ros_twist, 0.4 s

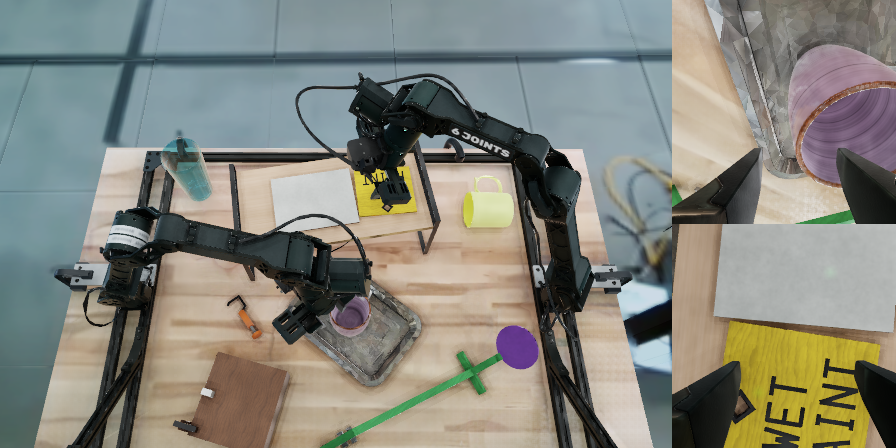R 191 -52 200, -11 34 -93, 96 27 -2, 61. L -67 26 129, -16 -19 -97, 65 -76 5, 39. Camera -312 4 1072, 43 1 -91, 1 -100 -1

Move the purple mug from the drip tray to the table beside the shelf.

right_twist: {linear: {x: 0.000, y: 0.000, z: 0.000}, angular: {x: 0.00, y: 0.00, z: 0.00}}
right_gripper: {position: 0.060}
left_twist: {linear: {x: -0.011, y: -0.012, z: -0.053}, angular: {x: 0.00, y: 0.00, z: 0.06}}
left_gripper: {position: 0.040}
